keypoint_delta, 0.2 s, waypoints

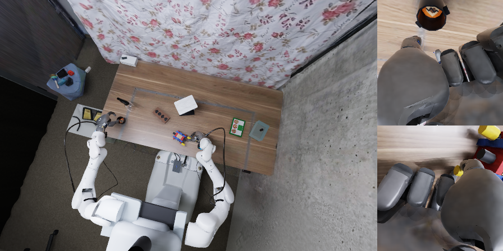R 8 1274 150, -67 70 -25, -47 -65 -59, 13, tips -24 -159 231, -23 -179 231, 0 -139 141, 17 -145 132, 34 -150 121. L -550 1191 298, 28 94 19, -64 3 77, 36, tips -43 146 235, -42 192 234, -8 139 139, 10 147 132, 30 150 125. Camera 1305, 0 98 20, 100 0 0

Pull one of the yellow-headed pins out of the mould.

R521500487494491493506508508 L500500500497500504503500497t500500500i500499500m500500500
